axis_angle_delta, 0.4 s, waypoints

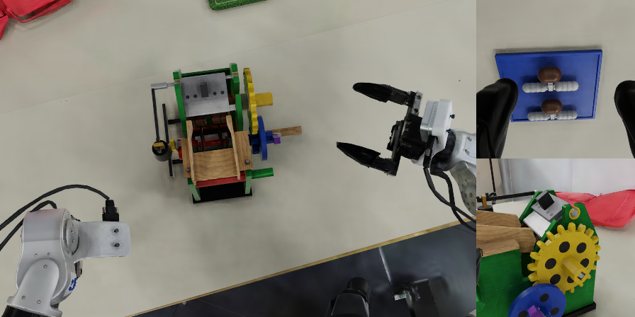R 317 -174 207, 55 83 10, 84 -55 -1, 81. L 267 254 73, 0 14 -99, -98 18 3, 49. Camera 149 32 835, 24 -7 -97, -27 -96 0

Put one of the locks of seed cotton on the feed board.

right position: 0.0 0.0 0.0; rotation: 0.93 -0.36 -0.01 0.1; gripper: 8.2
left position: 0.6 0.9 0.6; rotation: 0.20 -0.67 0.71 3.3; gripper: 5.0
